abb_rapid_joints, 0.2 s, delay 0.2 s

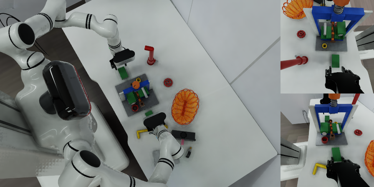R joints 30 86 -139 -69 -85 -45 -252, 301 -143 21, 5 50 -87, 99 -10 0, 36. L joints -34 -97 119 79 124 80 -121, 300 182 46, -2 -15 -99, -99 10 0, 46. Camera 144 -314 1347, 13 24 -96, 87 -49 -1
T_ROB_R: MoveAbsJ [30.2,86.5,-139.3,-69.0,-85.2,-45.1,-251.5], vmax, fine, tool0;
T_ROB_R: g_MoveTo 36.4;
T_ROB_L: MoveAbsJ [-33.6,-97.1,119.4,78.9,124.2,80.1,-120.6], vmax, fine, tool0;
T_ROB_L: g_MoveTo 45.9;

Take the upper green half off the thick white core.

T_ROB_R: MoveAbsJ [29.5,83.8,-139.3,-73.4,-85.8,-45.3,-248.8], vmax, fine, tool0;
T_ROB_R: g_MoveTo 46.8;
T_ROB_L: g_MoveTo 46.2;
